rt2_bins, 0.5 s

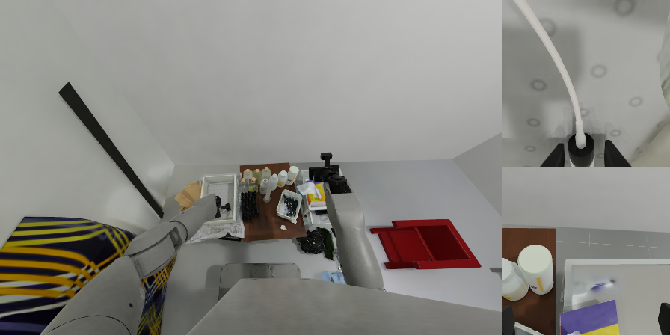R 591 -296 393, 77 -10 -63, 0 -99 15, 89. L 458 303 28, -8 17 -98, -96 -27 3, 25. Base. Camera 160 61 1086, 54 0 -84, -1 -100 0

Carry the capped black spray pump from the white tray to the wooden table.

0 128 128 128 128 128 128 2 126 129 123 128 129 128 179 128 128 128
